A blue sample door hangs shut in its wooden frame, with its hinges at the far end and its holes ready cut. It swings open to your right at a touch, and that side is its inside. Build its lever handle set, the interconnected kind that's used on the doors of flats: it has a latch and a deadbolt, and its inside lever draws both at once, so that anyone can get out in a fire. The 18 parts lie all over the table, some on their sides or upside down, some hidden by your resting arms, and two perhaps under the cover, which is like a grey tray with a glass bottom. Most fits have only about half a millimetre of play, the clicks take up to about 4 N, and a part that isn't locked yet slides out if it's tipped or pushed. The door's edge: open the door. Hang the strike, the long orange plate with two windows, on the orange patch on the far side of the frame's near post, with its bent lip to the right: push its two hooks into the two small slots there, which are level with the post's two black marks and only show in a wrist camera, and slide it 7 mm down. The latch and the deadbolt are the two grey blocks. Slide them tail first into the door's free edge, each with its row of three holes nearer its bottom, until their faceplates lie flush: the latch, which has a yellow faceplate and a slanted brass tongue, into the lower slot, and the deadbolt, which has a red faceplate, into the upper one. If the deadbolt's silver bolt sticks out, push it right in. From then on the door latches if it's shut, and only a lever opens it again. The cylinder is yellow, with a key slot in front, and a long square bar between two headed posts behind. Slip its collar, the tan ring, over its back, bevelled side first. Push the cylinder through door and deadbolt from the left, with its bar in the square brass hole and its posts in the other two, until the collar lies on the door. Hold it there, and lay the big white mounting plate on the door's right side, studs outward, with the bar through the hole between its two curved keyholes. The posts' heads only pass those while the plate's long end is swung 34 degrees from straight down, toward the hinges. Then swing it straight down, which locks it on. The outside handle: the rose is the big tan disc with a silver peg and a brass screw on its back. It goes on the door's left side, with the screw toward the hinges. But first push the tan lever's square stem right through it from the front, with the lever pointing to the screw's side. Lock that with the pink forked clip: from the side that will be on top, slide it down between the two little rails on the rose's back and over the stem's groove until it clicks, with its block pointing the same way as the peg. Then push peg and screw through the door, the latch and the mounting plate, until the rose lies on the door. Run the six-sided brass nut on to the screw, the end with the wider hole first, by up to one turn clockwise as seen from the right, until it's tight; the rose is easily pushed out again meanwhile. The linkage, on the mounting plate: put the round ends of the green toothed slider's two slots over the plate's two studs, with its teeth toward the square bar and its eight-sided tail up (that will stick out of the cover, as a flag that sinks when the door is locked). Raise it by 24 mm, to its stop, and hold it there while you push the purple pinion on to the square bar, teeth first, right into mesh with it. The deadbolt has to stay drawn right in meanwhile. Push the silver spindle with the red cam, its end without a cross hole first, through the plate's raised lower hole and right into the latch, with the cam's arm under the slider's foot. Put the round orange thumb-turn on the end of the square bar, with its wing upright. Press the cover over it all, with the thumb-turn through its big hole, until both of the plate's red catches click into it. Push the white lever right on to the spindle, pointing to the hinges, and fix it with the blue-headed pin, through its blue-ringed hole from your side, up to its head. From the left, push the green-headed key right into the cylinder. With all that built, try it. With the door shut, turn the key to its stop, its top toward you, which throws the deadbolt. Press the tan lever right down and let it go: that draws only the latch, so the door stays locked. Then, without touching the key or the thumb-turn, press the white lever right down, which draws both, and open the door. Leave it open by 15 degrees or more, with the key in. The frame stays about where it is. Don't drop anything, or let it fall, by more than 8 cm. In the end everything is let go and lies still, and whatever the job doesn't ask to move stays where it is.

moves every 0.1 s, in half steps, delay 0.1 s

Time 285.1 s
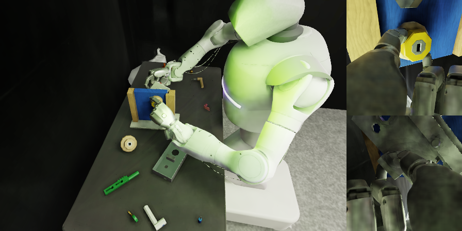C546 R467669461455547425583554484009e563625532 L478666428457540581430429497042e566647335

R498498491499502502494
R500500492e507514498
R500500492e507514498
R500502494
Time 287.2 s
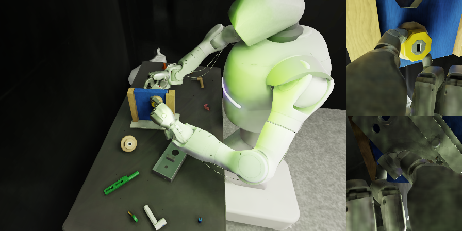C546 R466669455453546425582554482009e563629529 L478666428457540581430429498042e566647335

R501500490501500498494
R500500492
R500500492e505512495
R500500494e505512495
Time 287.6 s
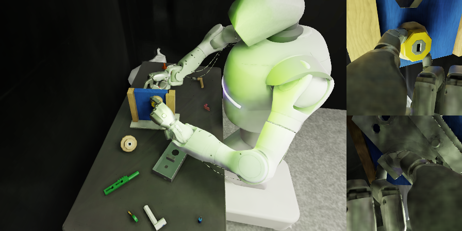C546 R466669453453547425583553482009e562629529 L478666428457540581430429498042e566647335

R500502494
R500500494
R500500494
R500500494
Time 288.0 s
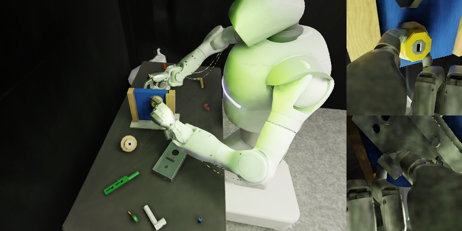C546 R466669451453547425583553482009e563630528 L478666428457540581430429498042e566647335

R498498493
R498498493
R500500494
R500500492
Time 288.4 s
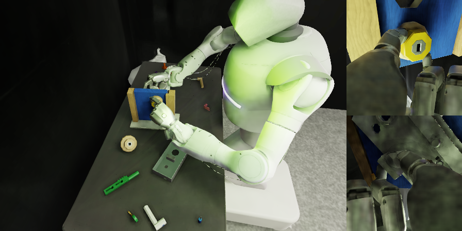C546 R466669450453547425583554482009e562630527 L478666428457540581430429497042e566647335

R500500492
R500500494
R502500494e503508497
R502500494
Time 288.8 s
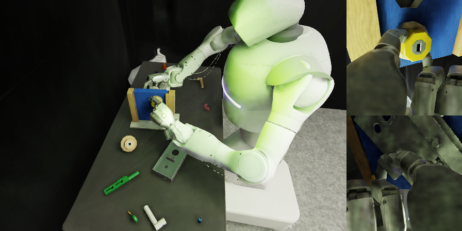C546 R466669450453547425582554482009e562631527 L477666428457540581429429497042e566647335

R501500496
R501500496
R501500496
R501500496
R501500496
R501500496
R501500496
R503500497
R503500497
R501500496
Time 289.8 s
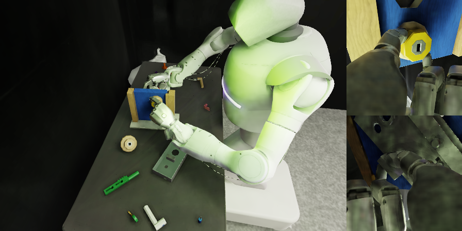C546 R465669449453547425582554482009e563631527 L477666428457540581429429497042e566647335

R501500496
R501500496
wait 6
R500500500498500499494
R500500500496498501494 L501500504
L501500504
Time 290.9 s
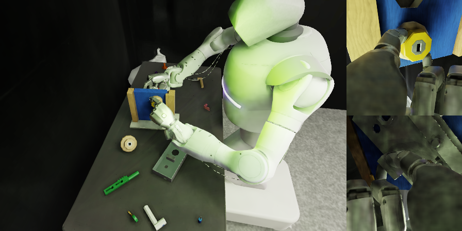C546 R466669449453546425583553482009e563632527 L477666428457540581430429497042e566647335

R502500499498498499494
R502500499496498499494
hold
R501500498496498501494
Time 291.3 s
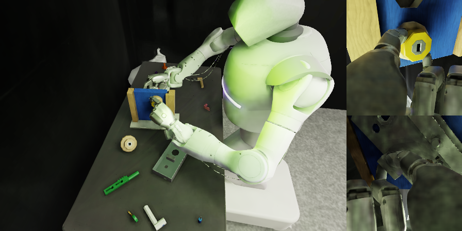C546 R466669449454545423583553482008e563632526 L477666429457540581430429497042e566647335

hold
R500500500496498501494
hold
R501500498498498501494
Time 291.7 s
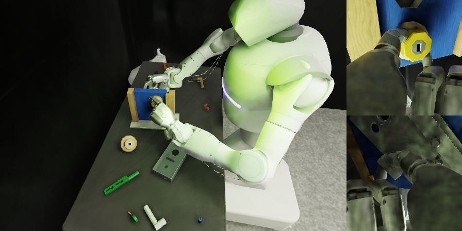C546 R466669449455542421583553481008e563633525 L477666429457540581430429497042e566647335

R501500498496498501494
hold
hold
hold
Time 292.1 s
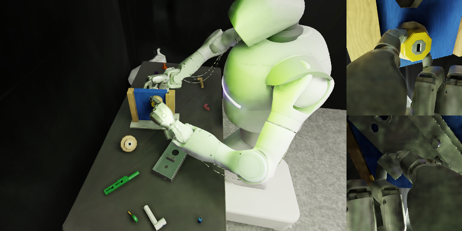C546 R466669449456541420583553481008e563634525 L477666429457540581430429497042e566647335

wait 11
R501500496
R501500496501502498494
R501502498501502496494
R502502499500500494494
R502504499500498494494
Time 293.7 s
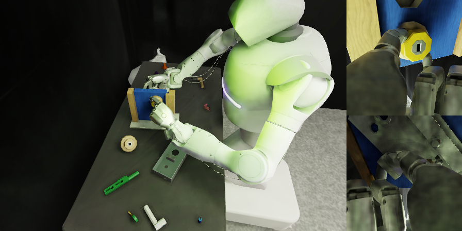C546 R466669449455542421583551480008e563634525 L477666429457540581430429497042e566647335

R502504499500498494494
R502504499
R502504499500500494494
R502504499500500494494
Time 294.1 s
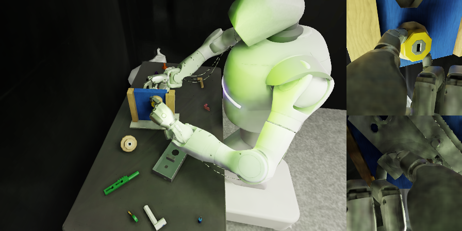C546 R466669449457543420585548480008e563633525 L477666429457540581430429497042e566647335

R502504499500500494494
R502504499500500494494
R502504499500500494494
R502504499
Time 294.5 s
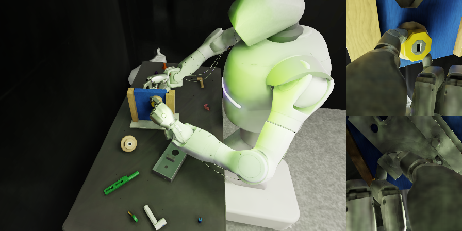C546 R466670449459544420587545480008e563633526 L477666429457540581430429497042e566647335

R502504499500498494494
R502504499500498494494
R502504499500500494494
R502506499500500494494
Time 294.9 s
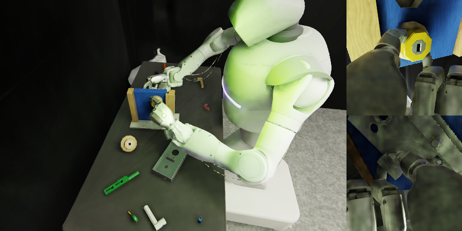C546 R466670449461546420589542480008e563632526 L477666429457540581430429497042e566647335

R502506499500500494494
R502506499500500494494
R502506499500500494494
R502506499500500492494
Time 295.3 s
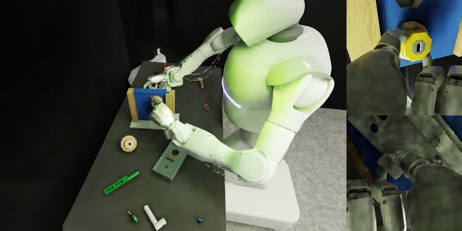C546 R466670449462547420590539480008e563632527 L477666429457540581430429497042e566647335

R502506499500500492494
R502506499500500494494e506506500
R504506499500500494494e506508500
R504508499500500492494
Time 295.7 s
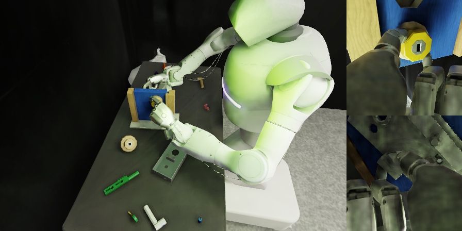C546 R466671449464548420591535480008e563632527 L477666429457540581430429497042e566647335

R502508499500498492494
R502506499500498494494
R502506499500500494494
R502506499500500494494
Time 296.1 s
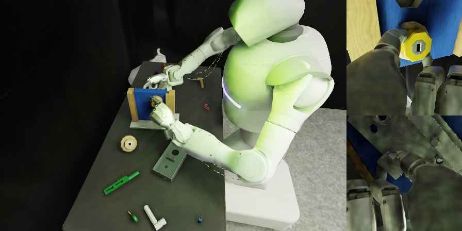C546 R466671449466549420593531480008e564632527 L477666429457540581430429497042e566647335

R504508499500500492494
R505508497500500492494
R502506499
R502506499
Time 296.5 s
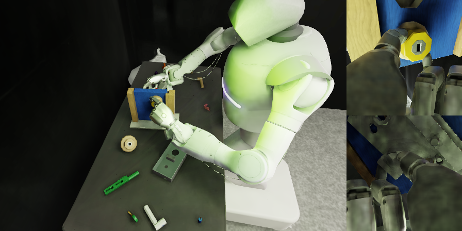C546 R466672449468550420594528480008e564632527 L477666429457540581430429497042e566647335

R502504499
R502504499
R502506499
R502506499
R502504499
R502504499
R502506499
R502506499
R502504499
R502504499
R502506499
R502506499499500496494
R502506499500500494494
R505508497500500494494
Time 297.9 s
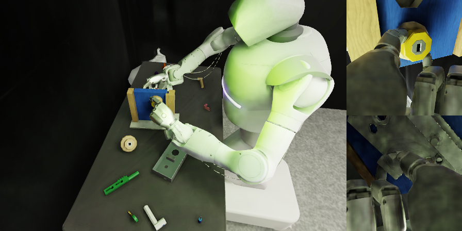C546 R466672449468550419594527480008e564632527 L477666429457540581430429497042e566647335

R505508497500500492494
R502508499500500492494
R502508499500500494494
R505508497500500492494
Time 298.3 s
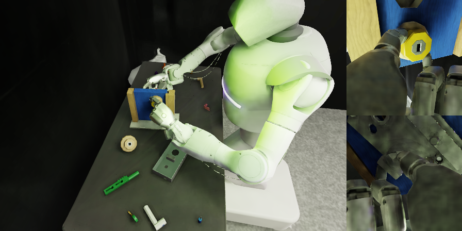C546 R467672449470551419595524479008e564631528 L477666429457540581430429497042e566647335

R505508497500500492494
R505508497500500492494
R505510497500500492494
R505510497500498494494
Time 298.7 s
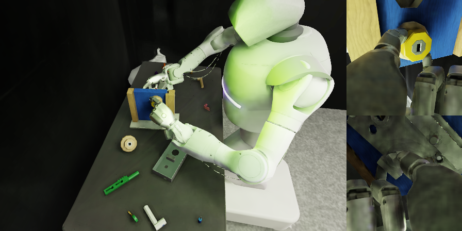C546 R467672449472552419596520479008e564631528 L477666429457540581430429497042e566647335

R505510497500498492494
R505510497500500492494
R505510497500500492494
R505510497500500492494
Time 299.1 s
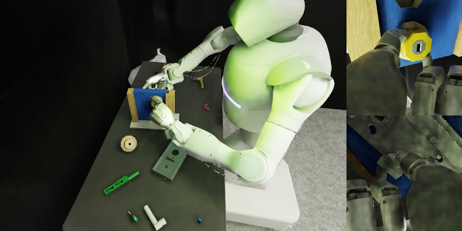C546 R467673449473552419596516479008e563631528 L477666429457540581430429497042e566647335

R505510497500500492494
R505510497500500494494
R505510497
R505508497
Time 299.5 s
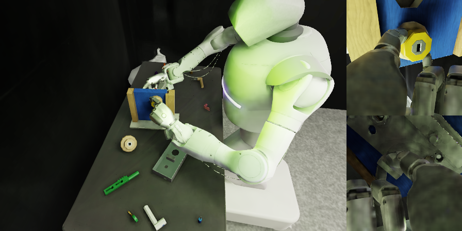C546 R467673449475552419597514479008e563631528 L477666429457540581430429497042e566647335

R504508499
R504508499
R505508497
R505508497
R505508497
R504508499
R504508499
R505508497
R505508497
R505508497
R505508497502498494494
R505510497500498492494
R505510497500500492494
R505508497500500492494
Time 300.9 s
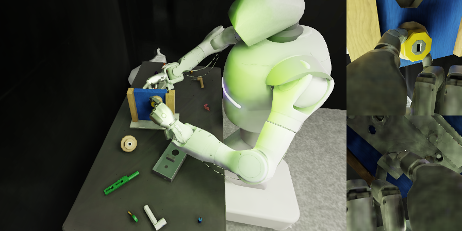C546 R467673449476553419597512479008e563630528 L477666429457540581430429497042e566647335

R505508497500500492494 L503500503
R505508497500500492494 L503500503
R505508497500500492494
R505508497500500492494 L503500503
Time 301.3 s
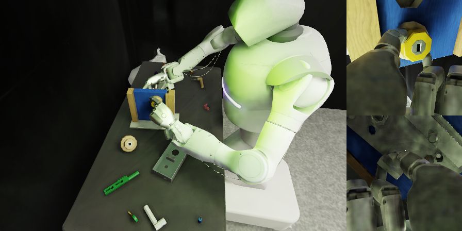C546 R467673449478554419597507479008e563630528 L477666429457540581430429497042e566647335

R505508497500500492494 L503500503
R505506497500500492494 L503500503
R505506497500500492494 L503500503
R505506497500500494494 L503500503
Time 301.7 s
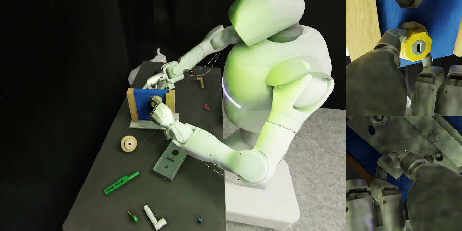C546 R468674448480554419598504478008e563630528 L477666428457540581430429497042e566647335

R505506497500500494494 L503500503
R505508497498498491494 L503500503
R507508498498498491494 L503500503
R507508498500500492494 L503500503
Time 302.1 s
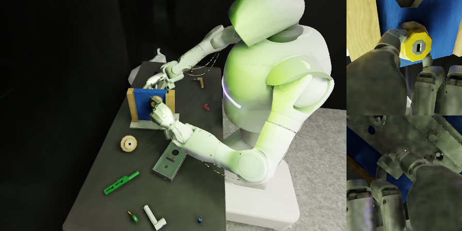C546 R468674448482555418598499478008e563630529 L477666428457540581430429497042e566647335

R507508498500500492494 L503500503
R505508497500500492494 L503500503
R505508497500498492494 L503500503
R507508498500498492494 L503500503
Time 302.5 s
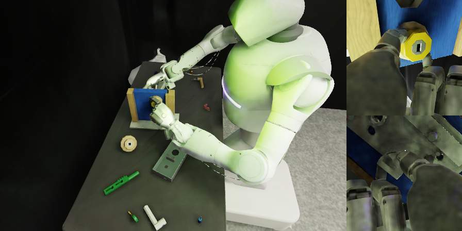C546 R468675448485555418597495478008e563629529 L477666428457540581430429497042e566647335

R507508498500500494494 L503500503
R507508498500500492494 L503500503
R507508498500500492494 L503500505
R507508498500500492494 L503500505
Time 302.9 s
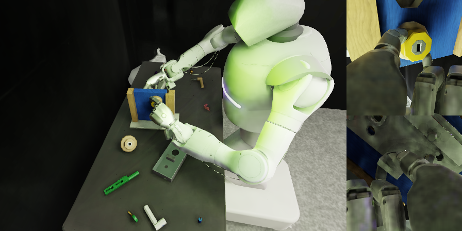C546 R468675448486555418597491478008e563629529 L477666428457540581430429497042e566647335

R505508497 L503500503
R505506497 L503500503
R505506497 L503500503
R505506497 L503500503
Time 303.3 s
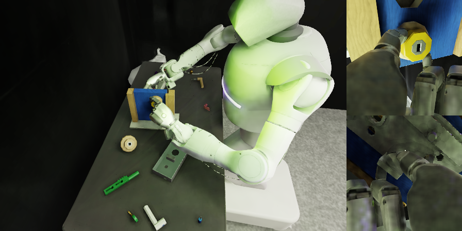C546 R469675448487556418597489478008e563629529 L477666428457540581430429497042e566647335

R505506497 L503500503
R505506497 L503500503
R505506497 L503500503
R505506497 L503500503
R505506497 L503500503
R505506497 L503500503
R505506497 L503500503
R505506497 L503500503
R505506497 L503500503
R505506497 L503500505
R505506497501498496494 L503500505
R505506497500498494494 L503500503
R507506498500500494494 L503500503
R507506498 L503500503
R505506497500500494494 L503500503
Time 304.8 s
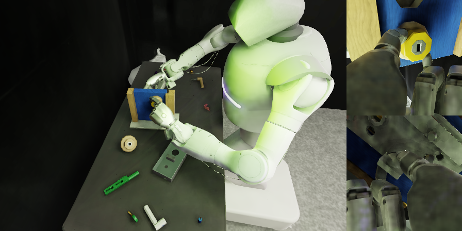C546 R469675448489556418597487478008e562629529 L477666428457540581429429497042e566647335

R505506497500500494494 L503500503
R505506497 L503500503
R505506497500500494494 L503500503
R505506497500500494494 L503500503
